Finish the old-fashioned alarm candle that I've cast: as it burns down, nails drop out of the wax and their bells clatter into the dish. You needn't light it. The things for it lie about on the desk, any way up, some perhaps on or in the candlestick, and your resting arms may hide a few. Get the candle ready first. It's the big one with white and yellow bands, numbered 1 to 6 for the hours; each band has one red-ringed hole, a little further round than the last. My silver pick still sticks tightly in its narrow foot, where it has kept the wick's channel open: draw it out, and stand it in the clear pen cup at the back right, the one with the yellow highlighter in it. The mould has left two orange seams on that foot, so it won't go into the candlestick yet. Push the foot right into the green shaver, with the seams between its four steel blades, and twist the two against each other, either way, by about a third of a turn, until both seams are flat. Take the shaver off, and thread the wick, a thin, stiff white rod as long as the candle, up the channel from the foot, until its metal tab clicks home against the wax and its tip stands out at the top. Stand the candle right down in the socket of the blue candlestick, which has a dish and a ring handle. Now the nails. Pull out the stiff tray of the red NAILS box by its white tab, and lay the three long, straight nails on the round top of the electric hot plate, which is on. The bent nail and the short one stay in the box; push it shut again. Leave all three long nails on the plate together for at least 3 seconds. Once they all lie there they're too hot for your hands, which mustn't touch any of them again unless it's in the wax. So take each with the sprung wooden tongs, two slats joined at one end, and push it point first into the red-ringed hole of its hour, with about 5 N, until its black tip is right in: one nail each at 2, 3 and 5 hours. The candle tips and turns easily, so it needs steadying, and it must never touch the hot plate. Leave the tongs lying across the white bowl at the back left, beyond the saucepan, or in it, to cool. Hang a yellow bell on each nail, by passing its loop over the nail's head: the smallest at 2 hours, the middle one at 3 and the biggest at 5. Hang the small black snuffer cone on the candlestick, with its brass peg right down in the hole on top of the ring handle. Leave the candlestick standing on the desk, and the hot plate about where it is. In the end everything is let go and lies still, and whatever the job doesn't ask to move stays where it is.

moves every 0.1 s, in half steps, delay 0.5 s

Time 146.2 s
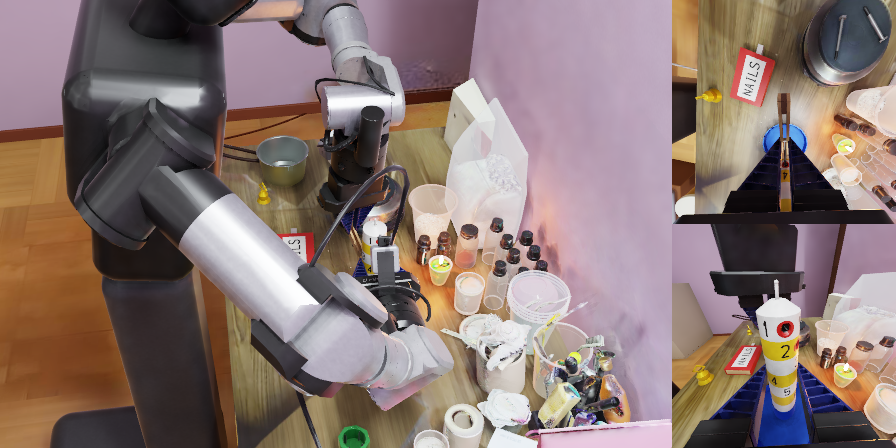C542 R516744501484514598599500516040e499678403 L508745518493599515590500543011e494661571

L506498486
L506498486
L504498491
L503498492
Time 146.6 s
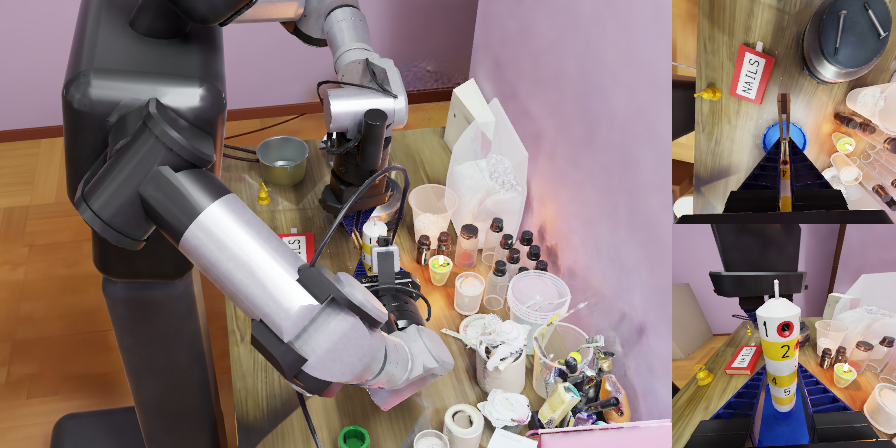C542 R516744501484514598599500516040e499678403 L509745517492598516590500543011e495661569

L503498492
L504498494
L503498492
L503498492
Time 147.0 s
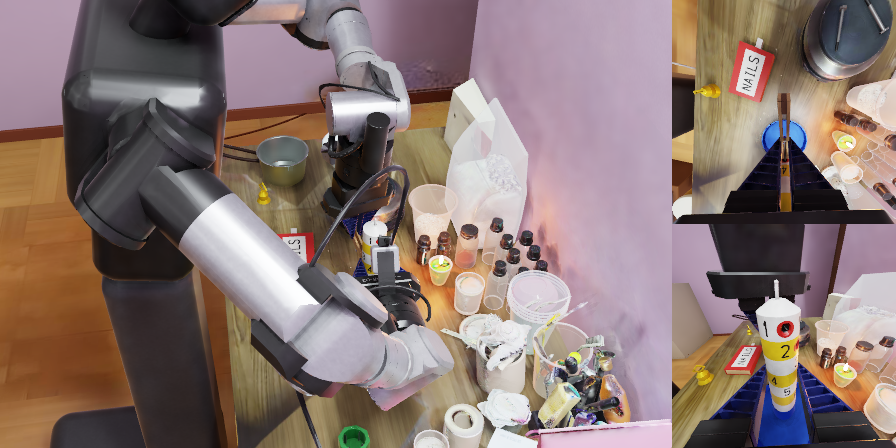C542 R516744501484514598599500516040e499678403 L509745516492598516590500543011e496661568

L504498494
L504498494
L504498494497502499514
L504498494497502499506
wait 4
